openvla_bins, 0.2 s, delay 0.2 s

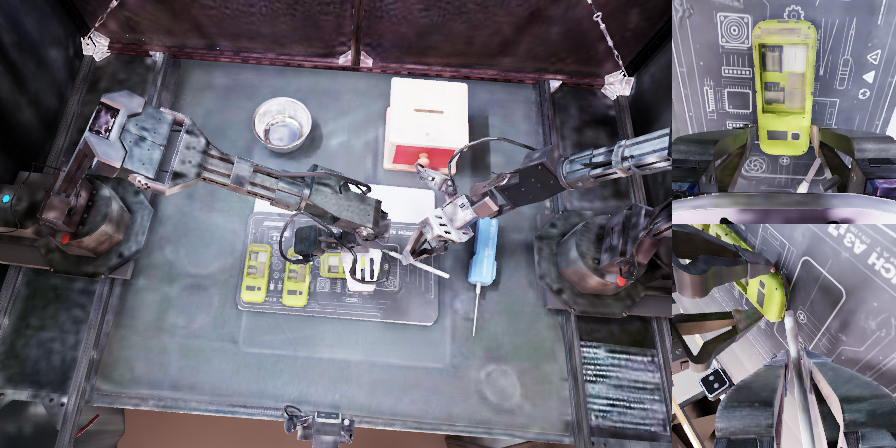R 131 62 856, -70 52 49, 59 4 80, 7. L 56 75 875, 3 37 93, 1 -93 37, 46. Camera 865, 2 -37 -93

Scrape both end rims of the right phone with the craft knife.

132 126 124 130 126 130 0 128 126 124 128 127 129 8
